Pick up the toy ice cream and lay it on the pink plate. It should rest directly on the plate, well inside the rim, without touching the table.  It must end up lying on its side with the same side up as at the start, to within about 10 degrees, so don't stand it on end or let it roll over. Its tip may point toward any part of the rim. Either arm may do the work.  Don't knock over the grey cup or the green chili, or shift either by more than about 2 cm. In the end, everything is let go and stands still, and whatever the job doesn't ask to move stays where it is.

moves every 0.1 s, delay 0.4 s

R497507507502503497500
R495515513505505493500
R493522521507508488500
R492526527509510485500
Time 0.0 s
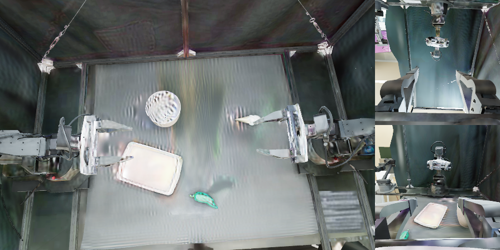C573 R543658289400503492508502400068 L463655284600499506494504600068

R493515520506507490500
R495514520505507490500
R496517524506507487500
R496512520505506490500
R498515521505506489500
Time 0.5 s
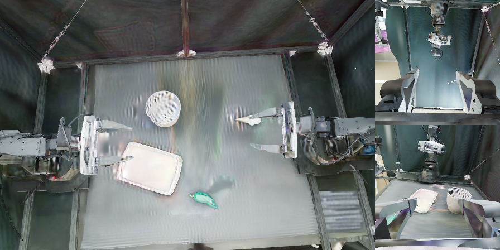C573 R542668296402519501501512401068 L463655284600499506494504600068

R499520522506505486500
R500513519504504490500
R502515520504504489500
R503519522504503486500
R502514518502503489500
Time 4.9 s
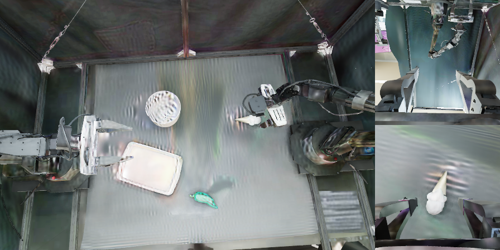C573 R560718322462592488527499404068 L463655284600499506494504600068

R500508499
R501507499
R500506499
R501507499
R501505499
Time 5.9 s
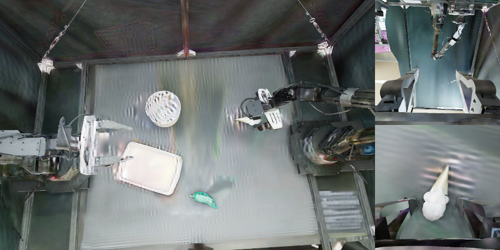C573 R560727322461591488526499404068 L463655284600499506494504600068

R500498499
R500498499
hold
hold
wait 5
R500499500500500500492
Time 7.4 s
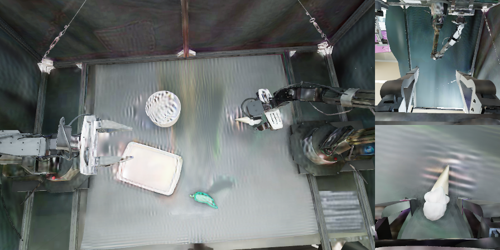C573 R560727322461591488526499403063 L463655284600499506494504600068

R500500501501500500484
R500500501501500500484
R500500501500500500484
R500500501500500500492
R500500500500500500492
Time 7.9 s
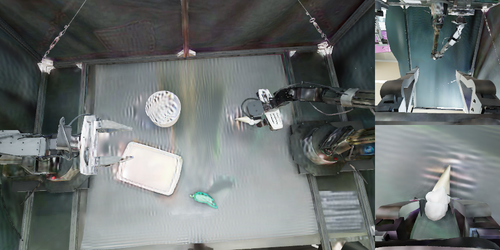C573 R560727322461591488526498403038 L463655284600499506494504600068

R497487499500500500492
R494474497
R477464490
R461461481502496501490
R455470477502494501490
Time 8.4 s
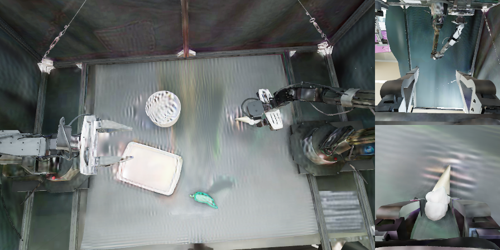C573 R561726321461591488525498403037 L463655284600499506494504600068

R457479478502495501490
R460486481502496501490
R470491488502497501490
R470493487
R465494485
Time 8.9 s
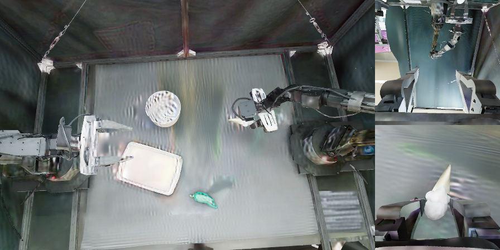C573 R550714316462592488525497403037 L463655284600499506494504600068

R459493481501497502490
R469494485501497502490
R468495486501498502490
R463495484
R458495480501497502490
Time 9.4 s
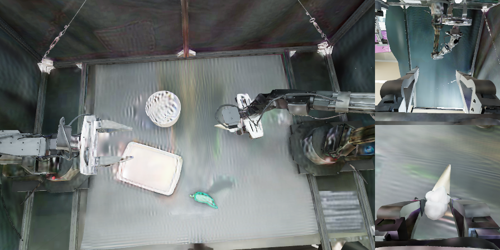C573 R537712310463592488527498404036 L463655284600499506494504600068

R469495484501497502490
R469494484501497502490
R464495483
R458494478501497502490
R469494482501497502490
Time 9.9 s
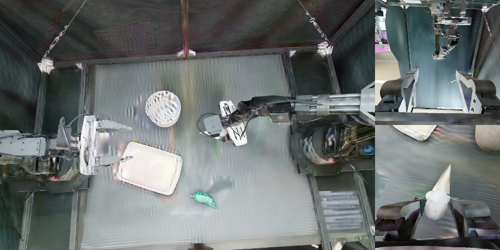C573 R524711303463592487529498404036 L463655284600499506494504600068

R468494483501498502490
R464494481
R458493478501498503490
R469494482500497503490
R469494482500497502490
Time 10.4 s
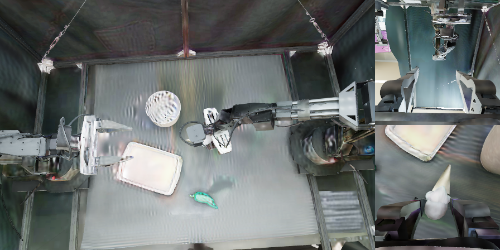C573 R512711297464592487531499405036 L463655284600499506494504600068

R464493481500498502490
R458492477501497503490
R469492480501497503490
R469492481500498503490
R464492480500498503490
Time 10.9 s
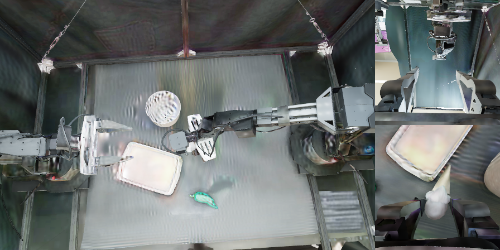C573 R499712292465593487532499405036 L463655284600499506494504600068

R459491477500498503490
R470490480500498503490
R470493480500498504490
R464496479500498504490
R462498477500497503490
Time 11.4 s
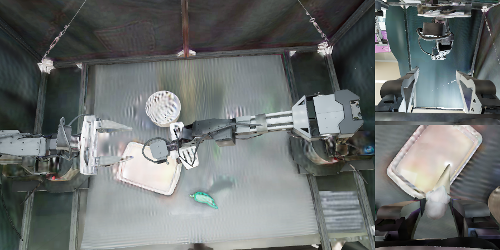C573 R485713285465593486534499406036 L463655284600498506494504600068

R473494481500497503490
R484500488500499504490
R490505493500499504490
R492503494500499504490
R495505494500499503490
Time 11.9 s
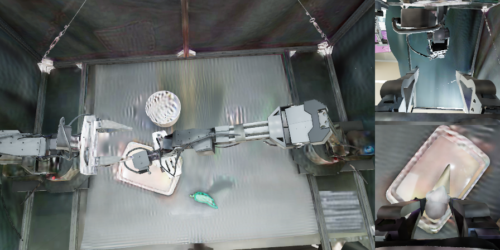C573 R473716279466593485536499407036 L463655284600498506494504600068

R496505494500499503490
R496505494501499503490
R496502494500499503490
R496500494500498503490
R496500494500499503490
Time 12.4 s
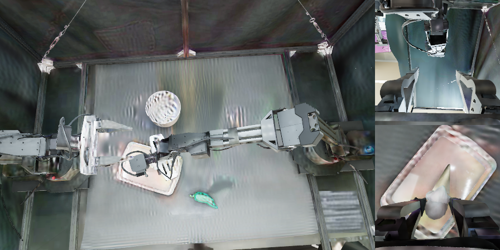C573 R470721278465593485536499407036 L463655284600498506494504600068

R497500494500499503490
R496500494500499503490
R496498494500498503490
R496497495
R497497494
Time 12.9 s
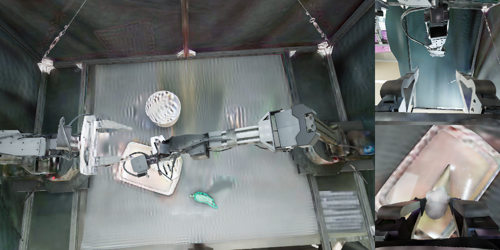C573 R470726278465593486536499407036 L463655284600498506494504600068

R498498494
R498497494
R498497495
R498497494
R498498495
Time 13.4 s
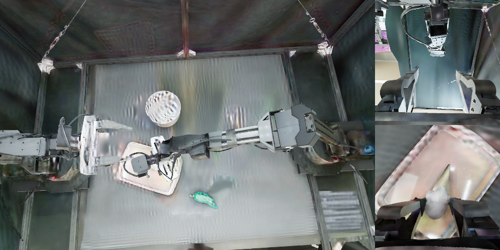C573 R470726278464592485536499407036 L463655284600498506494504600068

R498497494
R498497495
R498498494
R498498494
R498497494
R497497495
R497497495501499502532
R498497494500499501532
R497495495500499502522
R497492494500499502505
R497493493
R497493493
R497492493
R497477493
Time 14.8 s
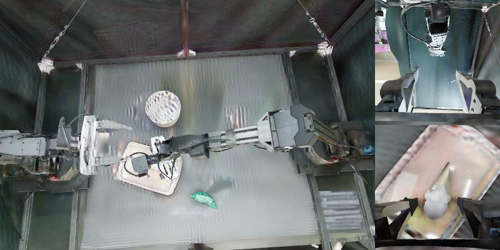C573 R470727278465592486536499407066 L463655284600498506494504600068

R497462493
R495447493500499504500
R492434493500499506500
R500435494500499507500
R510441495500498506500
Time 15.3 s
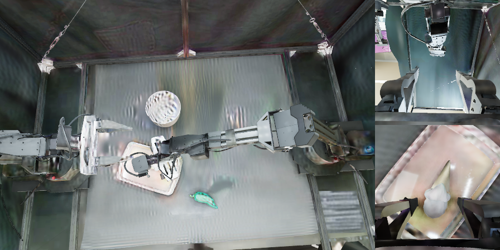C573 R471727278467593486536499407066 L463655284600498506494504600068

R522452497500499506500
R531462499500499505500
R533468500500499505500
R534472500500499505500
R535476502500499505500
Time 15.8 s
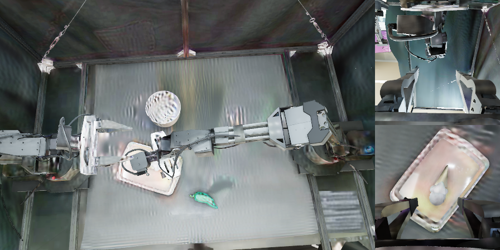C573 R474712279467593486536499407066 L463655284600498506494505600068

R533479501499499505500
R521481500500498505500
R517483501500499505500
R516486501500499504500
R514486501500499504500
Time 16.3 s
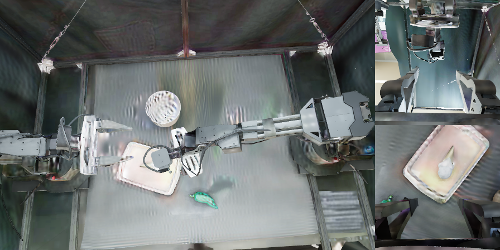C573 R491706280467593486536499407066 L463655284600498506494505600068

R511487501500499504500
R509487501500499504500
R506487501500500504500
R505488501500500504500
R505489500500500504500
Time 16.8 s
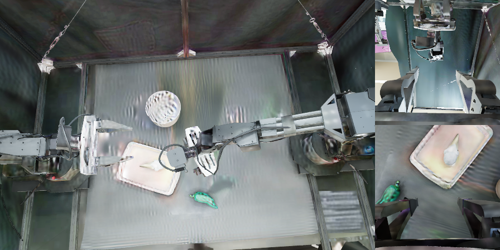C573 R501704280467593485537499407066 L463655284600498506494505600068

R504489501500500504500
R503488501500499504500
R501489500500499504500
R499490500500500504500
R497490500500500503500
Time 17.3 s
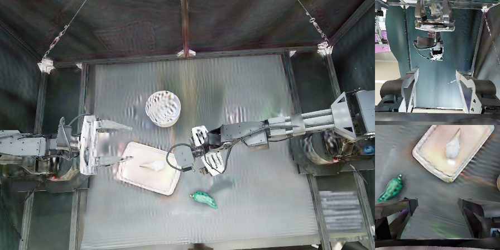C573 R505704280466593485537499407066 L463655284600498506494505600068

R496490500500499503500
R496489500500499503500
R495489500500500504500
R495490500500500504500
R495489500500500504500
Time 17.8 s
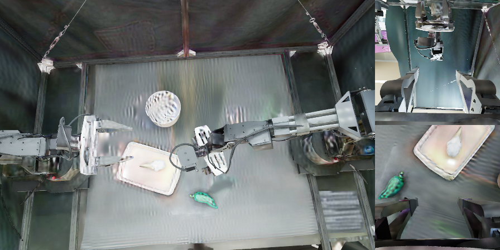C573 R507704280466593485537499407066 L463655284600498506494505600068

R495489500500500504500
R496490500500500503500
R495489500500500504500
R495489500500500504500
R495489500500500504500
R496490500500500503500
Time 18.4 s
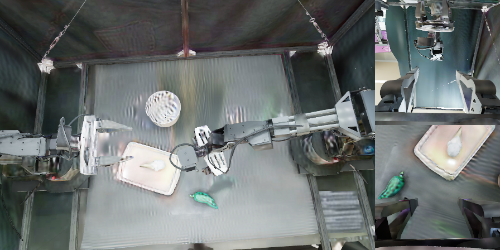C573 R507704280466593485537499407066 L463655284600498506494505600068

R496490500500500503500
R496490500500500503500
R495489500500500504500
R496490500500500503500
R495489500500500504500
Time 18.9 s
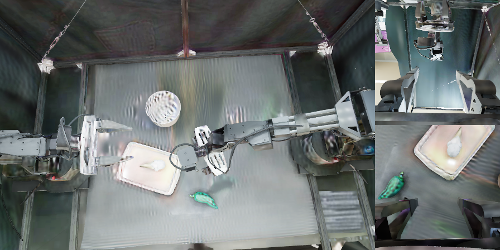C573 R507703280466593485537499407066 L463655284600498506494505600068

R495490500500500503500
R496490500500500503500
R495490500500500503500
R495489500500500504500
R495489500500500504500
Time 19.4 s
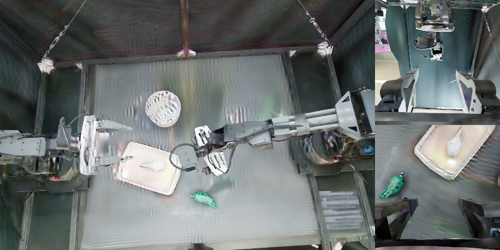C573 R507704280466593485537499407066 L463655284600498506494505600068

done
